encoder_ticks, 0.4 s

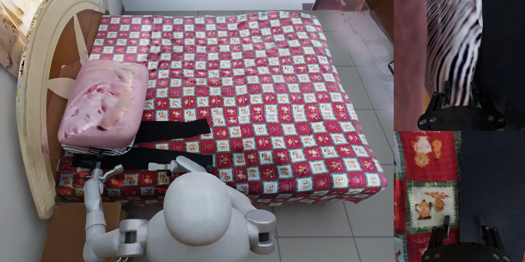R joints 34 -7 -60 -68 -34 50 50, 417 160 10, 28 35 -90, 96 -6 27, 47. L joints 2 45 1 -61 52 -15 3, 514 556 51, 93 7 -35, -35 6 -93, 32. Camera -81 10 1393, 48 -3 -88, -5 -100 0
2433,1970,1361,1274,1665,2622,2613,47,2070,2565,2059,1350,2644,1876,2078,32

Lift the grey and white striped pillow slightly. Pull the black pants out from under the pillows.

2432,1971,1361,1276,1668,2618,2617,0,2074,2563,2063,1350,2645,1881,2071,0
